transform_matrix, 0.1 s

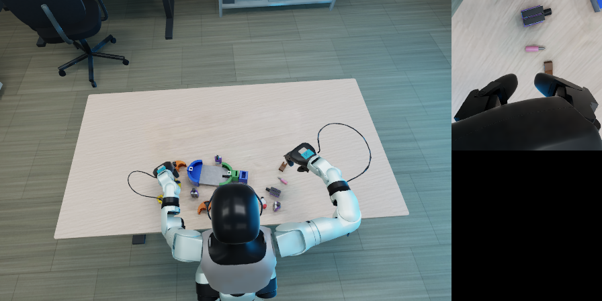R 301 -248 175, 0 0 -100, 70 72 0, 21, tips -11 67 126, -10 96 123, -47 42 56. L 327 243 44, -13 -38 -92, 94 24 -23, 23, tips 11 65 126, 11 95 129, 46 40 54. Camera -112 27 1105, 47 -1 -88, -5 -100 -2
right matrix: -0.717 0.697 -0.004 0.301 0.697 0.717 0.000 -0.248 0.003 -0.003 -1.000 0.175; gripper: 0.021; thumb: -0.011 0.067 0.126; index: -0.010 0.096 0.123; middle: -0.047 0.042 0.056
left matrix: -0.312 0.941 -0.131 0.327 0.893 0.243 -0.379 0.243 -0.325 -0.235 -0.916 0.044; gripper: 0.023; thumb: 0.011 0.065 0.126; index: 0.011 0.095 0.129; middle: 0.046 0.040 0.054

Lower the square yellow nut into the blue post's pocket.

right matrix: -0.718 0.696 -0.003 0.301 0.696 0.718 0.001 -0.248 0.003 -0.002 -1.000 0.175; gripper: 0.026; thumb: -0.011 0.068 0.125; index: -0.010 0.095 0.123; middle: -0.047 0.042 0.055
left matrix: -0.307 0.944 -0.121 0.329 0.894 0.243 -0.377 0.243 -0.327 -0.224 -0.918 0.046; gripper: 0.033
